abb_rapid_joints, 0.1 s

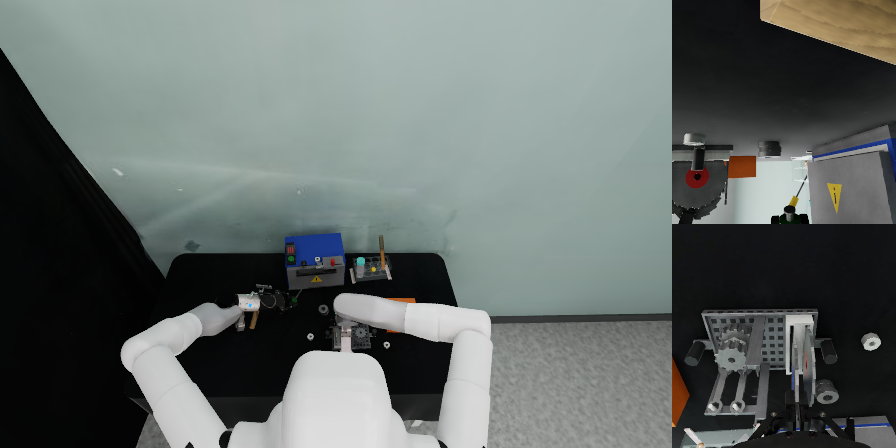R joints 89 22 -104 -94 -24 -15 69, 433 -17 109, 27 4 -96, -7 100 2, 3. L joints -81 48 121 -66 101 21 40, 527 166 100, 32 -83 -45, 93 36 0, 19. Camera -103 12 1194, 69 0 -73, 3 -100 2
T_ROB_R: MoveAbsJ [88.5,22.1,-103.8,-93.8,-24.4,-14.7,68.7], vmax, fine, tool0;
T_ROB_R: g_MoveTo 3.0;
T_ROB_L: MoveAbsJ [-80.6,48.2,121.2,-65.7,100.7,20.9,40.4], vmax, fine, tool0;
T_ROB_L: g_MoveTo 18.9;

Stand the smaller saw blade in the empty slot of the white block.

T_ROB_R: MoveAbsJ [89.0,21.6,-104.8,-93.4,-24.7,-14.5,68.1], vmax, fine, tool0;
T_ROB_R: g_MoveTo 0.0;
T_ROB_L: g_MoveTo 0.0;
